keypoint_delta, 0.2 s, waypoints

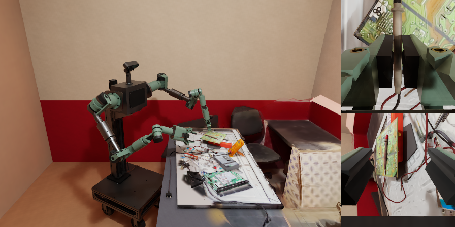R 167 714 1449, 78 43 46, -25 88 -41, 50. L 320 755 1706, 27 96 2, 9 0 -100, 8. Base. Head 0 40. Camera 874, 0 34 94, 100 0 0

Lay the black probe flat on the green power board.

R500500500501496502499503498 L504500497498500505501500490 B500500500
